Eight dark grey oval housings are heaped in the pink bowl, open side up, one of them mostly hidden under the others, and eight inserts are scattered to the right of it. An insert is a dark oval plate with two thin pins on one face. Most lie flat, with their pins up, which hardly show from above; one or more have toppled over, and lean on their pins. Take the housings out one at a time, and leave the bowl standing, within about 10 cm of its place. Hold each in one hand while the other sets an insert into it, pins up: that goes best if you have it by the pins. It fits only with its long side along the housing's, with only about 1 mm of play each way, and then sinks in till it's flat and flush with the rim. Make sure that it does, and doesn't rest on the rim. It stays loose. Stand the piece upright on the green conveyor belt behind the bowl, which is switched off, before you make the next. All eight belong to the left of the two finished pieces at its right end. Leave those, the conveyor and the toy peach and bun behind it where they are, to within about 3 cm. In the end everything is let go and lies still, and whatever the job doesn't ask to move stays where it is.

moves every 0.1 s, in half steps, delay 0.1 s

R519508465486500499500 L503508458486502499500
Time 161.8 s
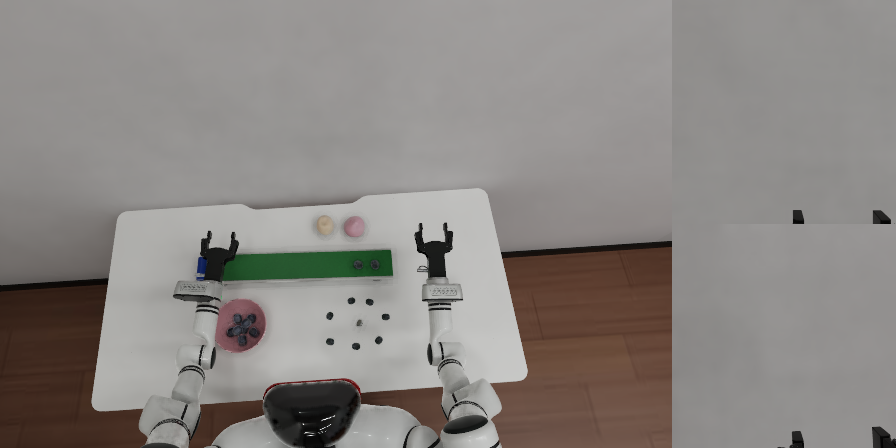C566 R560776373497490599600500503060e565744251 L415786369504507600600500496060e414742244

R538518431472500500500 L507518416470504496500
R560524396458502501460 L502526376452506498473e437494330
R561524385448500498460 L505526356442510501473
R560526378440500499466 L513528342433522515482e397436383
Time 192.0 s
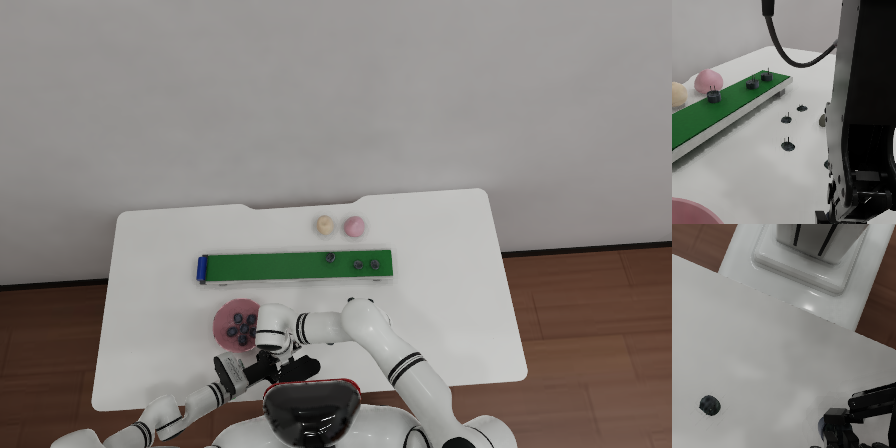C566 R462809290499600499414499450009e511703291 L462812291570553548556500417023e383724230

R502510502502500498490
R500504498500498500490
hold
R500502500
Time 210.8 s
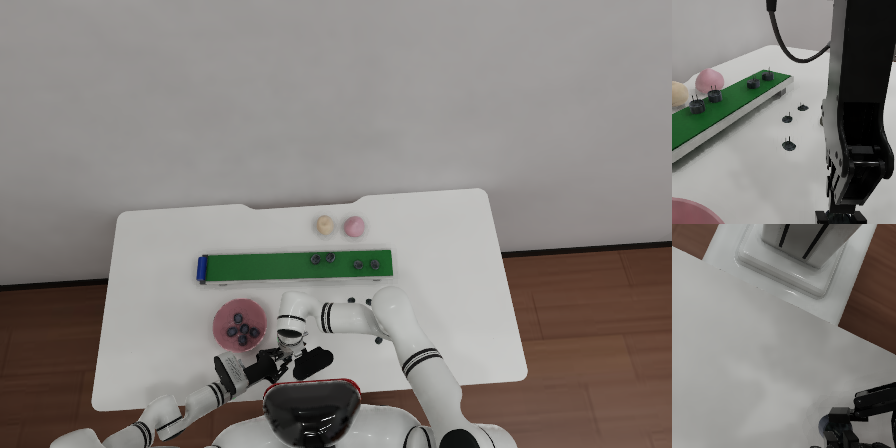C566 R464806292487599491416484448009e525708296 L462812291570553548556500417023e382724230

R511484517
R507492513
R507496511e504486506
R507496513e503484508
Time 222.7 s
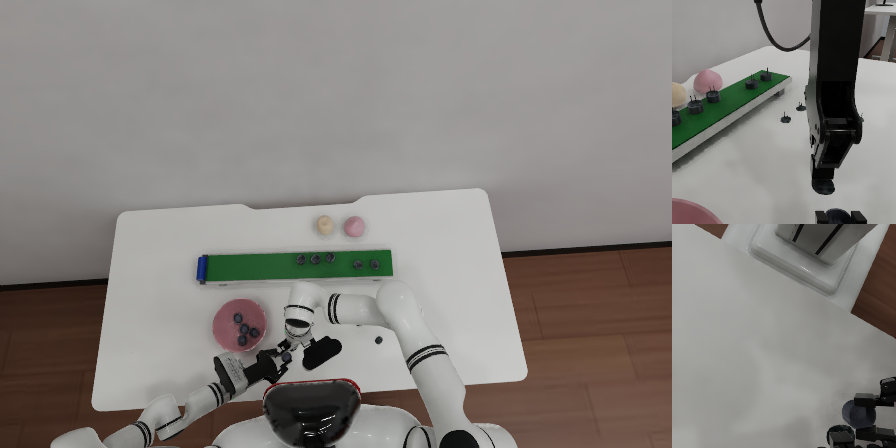C566 R467807297486599492418484444001e526704298 L462812291570553547556500417023e382724231

hold
R489502483498502500500
R479506466498504500500
R475508466
R478508478
R489510493
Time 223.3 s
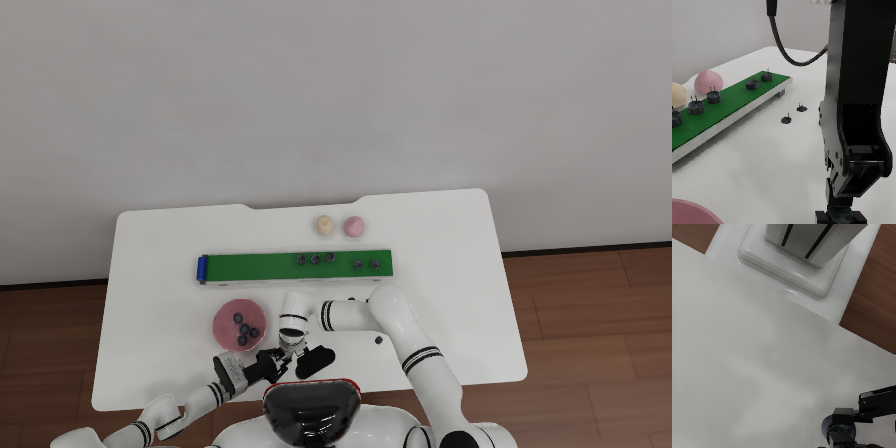C566 R463808291486599491417484446001e523705297 L462812291570553548556500417023e382724231

R496510500
R500508502
R502508502e494494500
R504506502e496492502
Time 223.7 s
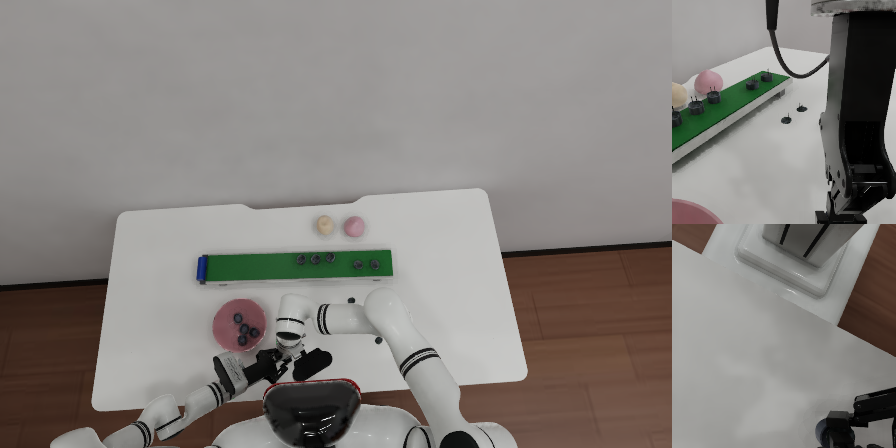C566 R462810291486599491417484446001e522706296 L462812291570553547556500417023e382724231

R506502504
R507500507
R507500507
R507502507
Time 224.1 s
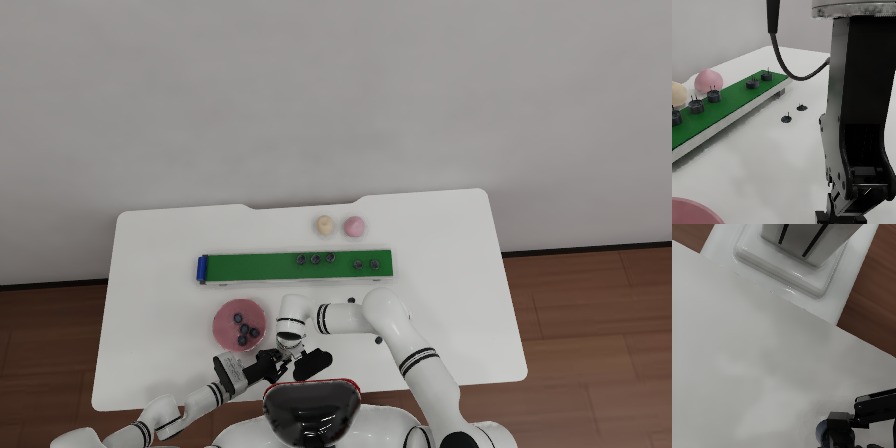C566 R462810291486599491417483446001e521705296 L462812291570553548556500417023e382724231

R508502505
R508502505502502498514
R506502504502500498509
R506498504500498498506
R498494502
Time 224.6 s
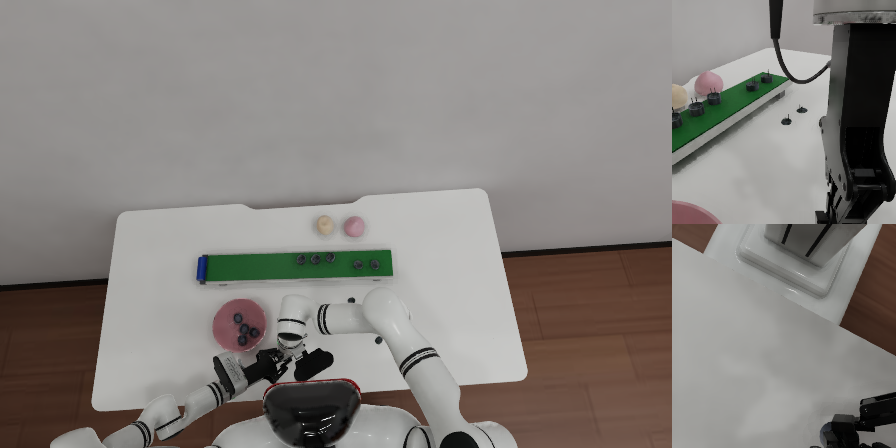C566 R463810291487599492418485445009e522704296 L462811291571552548556500417023e382724231

R496482500
R496472502
R503470510
R509472517
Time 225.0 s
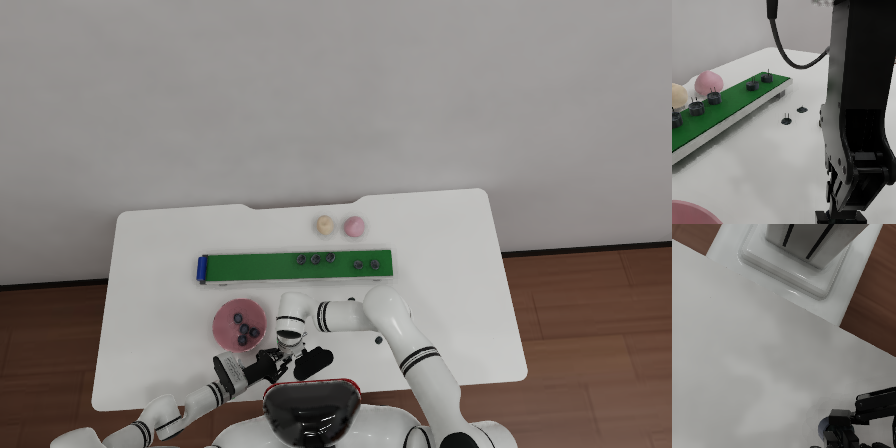C566 R464806292487599492417485446009e523703297 L462811291571553548556500417023e382724231

R509482519
R505492514
R505496512
R505496514
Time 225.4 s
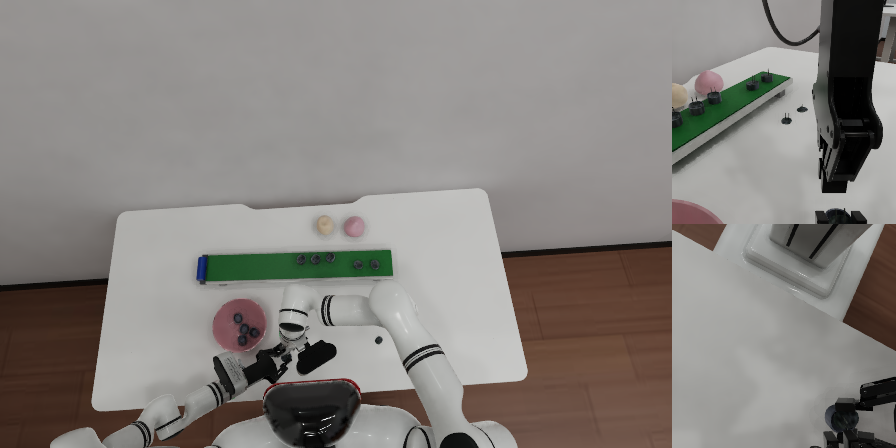C566 R465804295487599492418485445009e524701299 L462811291570553548556500417023e382724231

R505494514
R503496512
R501498508
hold
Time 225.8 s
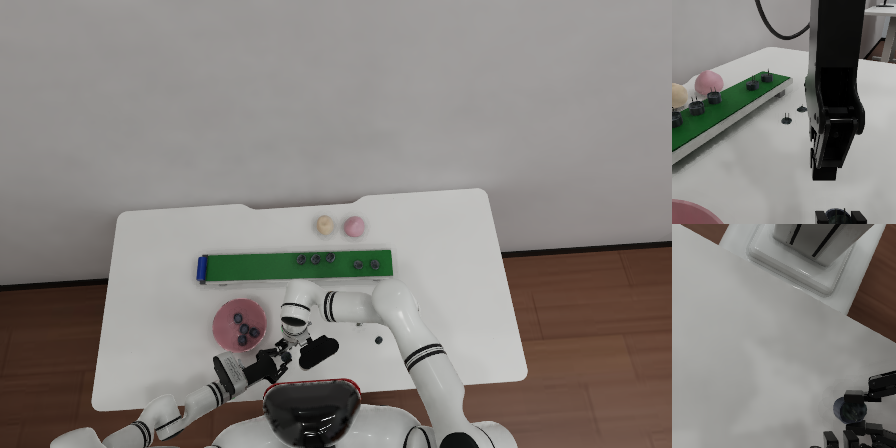C566 R466804297487599492418485445009e524701299 L462811291570553548556500417023e382724231

hold
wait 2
R486510477507500491500
R476522454514496479500
R476522450511490483500
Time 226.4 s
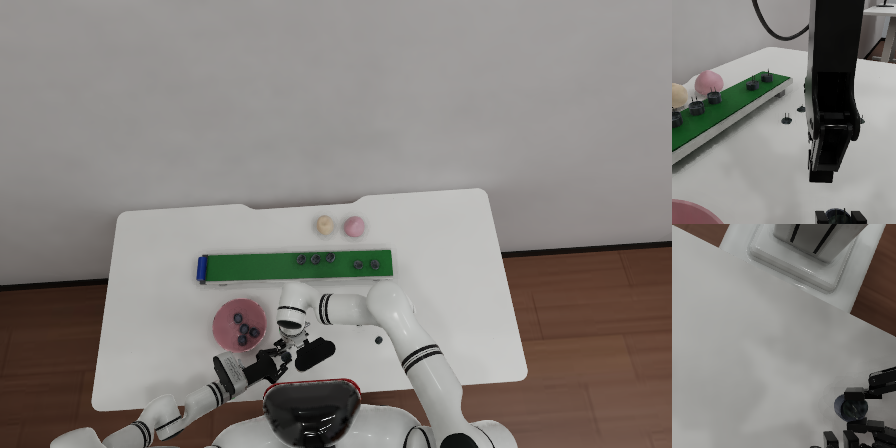C566 R463806292494600496417493445009e518701295 L462811291570553548556500417023e382724231

R492522479507494489500
R502526504507498491500
R500518500504498494490
R500508496502498498490
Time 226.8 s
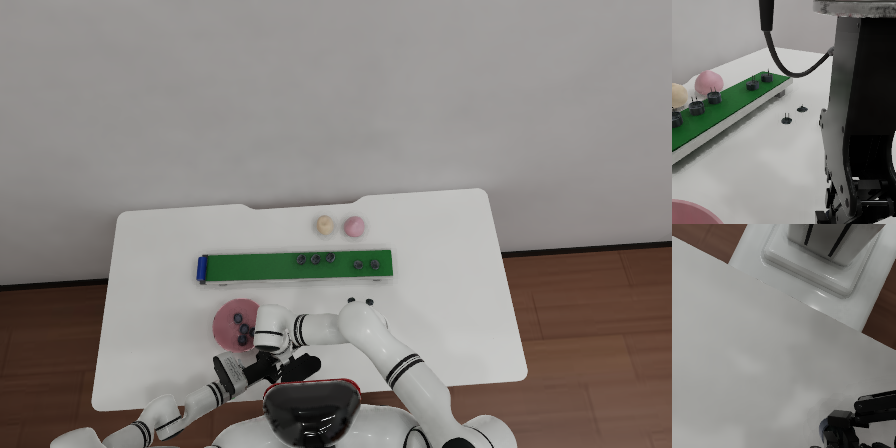C566 R462809291499600499417499443002e510703290 L462811291570553548556500417023e382724231

hold
hold
R500496500
R500492500
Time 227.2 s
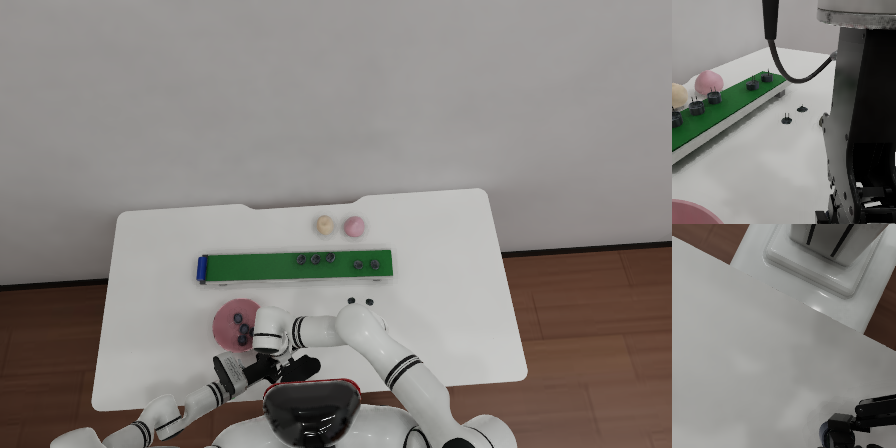C566 R462809290500600500418499443001e512702291 L462811291570553548556500417023e382724231

R509486511502500506500
R515484517501502512500
R520486522501502514500
R515490513499502512500
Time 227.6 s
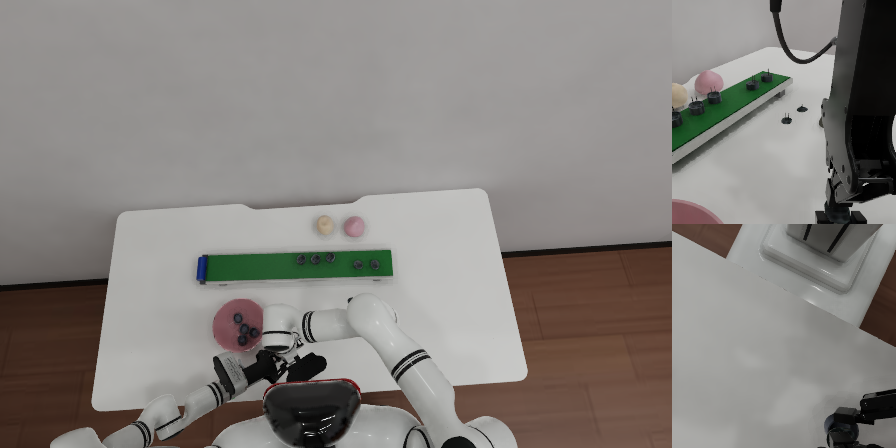C566 R465806293492600500417493444001e518701296 L462811291570553548556500417023e382724231

R513496511499500510500
R509500511501500510500
R511502511501502510500
R511502511501502510500
